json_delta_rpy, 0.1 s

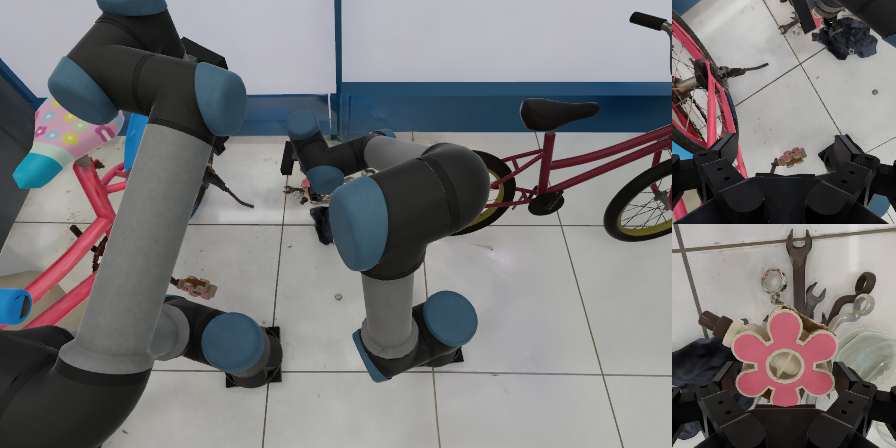R 455 15 82, 6 -10 -99, 97 -22 8, 83. L 333 233 470, 1 0 -100, -64 -76 -1, 85. Camera -178 18 1054, 46 -3 -89, -10 -99 -2

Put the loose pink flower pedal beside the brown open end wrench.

{"right": {"position": {"x": 1.4, "y": 5.7, "z": 0.8}, "rotation": {"roll": 0.0, "pitch": 0.2, "yaw": -0.2}, "grip": 0.52}}
